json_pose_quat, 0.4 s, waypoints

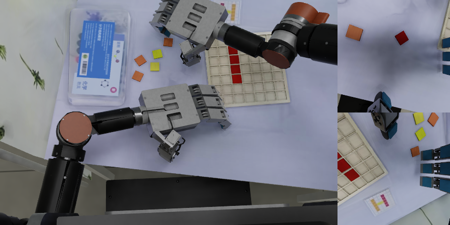R 529 -25 49, 9 -22 -97, -93 -38 0, 74, tips -100 -53 143, -121 -143 145, -94 -160 142, -66 -176 139. L 271 -3 33, -12 15 -98, 70 -69 -19, 142, tips -105 37 147, -155 202 129, -125 219 128, -94 234 127. Camera 85 36 907, 28 -1 -96, -4 -100 0
{"right": {"position": [0.529, -0.025, 0.049], "rotation": [0.068, 0.823, -0.555, 0.100], "gripper": 0.074, "thumb": [-0.100, -0.053, 0.143], "index": [-0.121, -0.143, 0.145], "middle": [-0.094, -0.160, 0.142], "ring": [-0.066, -0.176, 0.139]}, "left": {"position": [0.271, -0.003, 0.033], "rotation": [0.094, -0.918, -0.385, 0.028], "gripper": 0.142, "thumb": [-0.105, 0.037, 0.147], "index": [-0.155, 0.202, 0.129], "middle": [-0.125, 0.219, 0.128], "ring": [-0.094, 0.234, 0.127]}}

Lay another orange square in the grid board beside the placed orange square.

{"right": {"position": [0.531, -0.019, 0.033], "rotation": [0.067, 0.824, -0.554, 0.102], "gripper": 0.079}, "left": {"position": [0.270, -0.003, 0.034], "rotation": [0.097, -0.918, -0.384, 0.030], "thumb": [-0.105, 0.038, 0.147], "index": [-0.154, 0.200, 0.130], "middle": [-0.124, 0.217, 0.129]}}
